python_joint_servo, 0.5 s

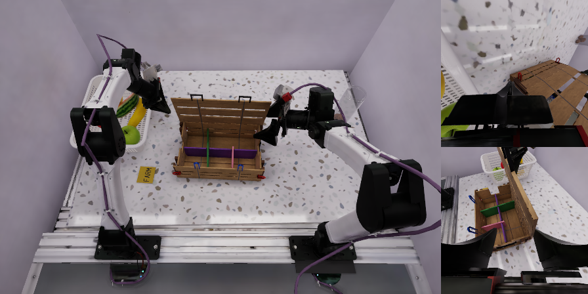R joints 7 88 54 1 -61 -27, 353 -115 176, 30 92 -27, 95 -32 -3, 87. L joints 1 132 119 -62 32 -6, 471 213 104, 23 -52 -82, -3 -85 53, 0. Camera -118 14 850, 50 0 -87, 0 -100 0
right.servo_j([0.130, 1.541, 0.945, 0.018, -1.056, -0.475])
right.gripper.move(0.087)
left.servo_j([0.009, 2.302, 2.077, -1.081, 0.552, -0.105])
left.gripper.move(0.000)

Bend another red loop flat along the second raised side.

right.servo_j([0.130, 1.504, 0.910, -0.013, -1.092, -0.484])
left.servo_j([0.009, 2.301, 2.069, -1.079, 0.552, -0.105])
